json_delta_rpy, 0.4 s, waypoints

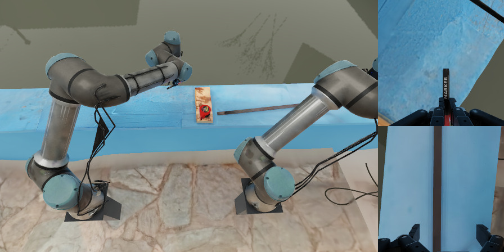R 516 -1028 124, -1 0 -100, -100 -9 1, 87. L 646 -5 75, 0 0 -100, 84 54 0, 10. Camera -179 -41 984, 50 -3 -86, -4 -100 1

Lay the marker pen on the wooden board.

{"right": {"position": {"x": 0.0, "y": -0.1, "z": -0.2}, "grip": 1.00}, "left": {"position": {"x": -69.7, "y": -146.7, "z": -9.6}, "rotation": {"roll": 0.0, "pitch": 0.0, "yaw": -13.4}, "grip": 0.00}}
